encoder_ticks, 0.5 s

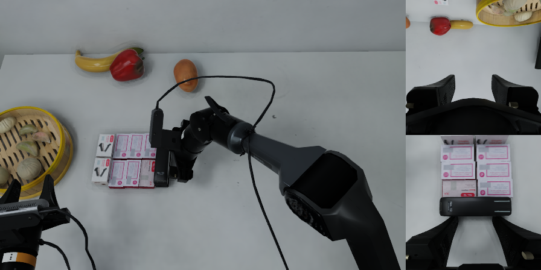R joints 45 133 -96 23 42 -60, 318 107 17, 0 41 -91, 100 0 0, 70. L joints -16 6 -6 56 29 -61, 191 334 214, 96 16 -24, -16 99 0, 52. Camera 3 2 830, 43 4 -90, 3 -100 -3
2556,3557,955,2308,2530,1367,70,1865,2116,1984,2691,2375,1353,52

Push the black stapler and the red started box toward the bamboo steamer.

2584,3598,868,2283,2569,1419,70,1865,2116,1984,2691,2375,1353,52
